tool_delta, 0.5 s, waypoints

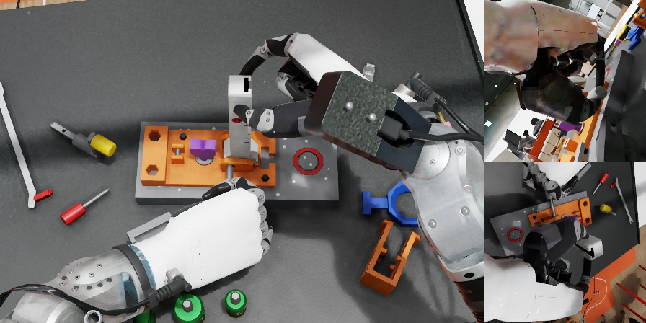R -2 586 316, -86 52 2, 1 -2 100, 22, tips 11 86 182, 0 123 182, -11 82 116, -28 85 117, -46 87 119. L -14 720 241, 7 76 65, -100 9 0, 15, tips 6 -87 182, -4 -119 178, -16 -83 118, -33 -83 117, -51 -87 118. Camera 769, 0 92 39, 100 0 0

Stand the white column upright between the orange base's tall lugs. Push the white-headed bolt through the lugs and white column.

R500500500500500500478t500500500i500500500 L495500505500500500485t500501500i500500500
